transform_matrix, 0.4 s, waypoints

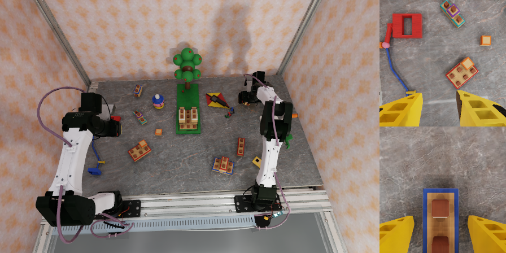R 556 -362 20, 47 1 -88, 0 -100 -1, 61. L 269 299 222, 42 -3 -91, -6 -100 0, 37. Camera -175 4 956, 52 -3 -85, -5 -100 0
right matrix: 0.885 0.003 0.466 0.556 -0.002 -1.000 0.009 -0.362 0.466 -0.009 -0.885 0.020; gripper: 0.061
left matrix: 0.908 -0.059 0.415 0.269 -0.052 -0.998 -0.029 0.299 0.416 0.005 -0.909 0.222; gripper: 0.037

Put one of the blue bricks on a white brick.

right matrix: 0.877 0.002 0.481 0.562 0.002 -1.000 0.001 -0.363 0.481 0.000 -0.877 0.017
left matrix: 0.907 -0.059 0.416 0.269 -0.052 -0.998 -0.029 0.299 0.417 0.004 -0.909 0.222; gripper: 0.036
